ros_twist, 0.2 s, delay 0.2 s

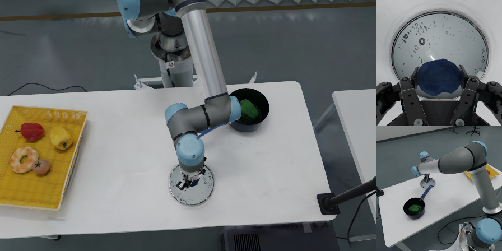R 594 412 41, 0 1 -100, 99 -17 0, 62. Camera 833 543 1022, -39 -22 -89, -46 89 -2

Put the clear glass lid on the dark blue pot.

twist: {linear: {x: 0.001, y: -0.001, z: 0.056}, angular: {x: 0.00, y: -0.01, z: 0.00}}
gripper: {position: 0.022}
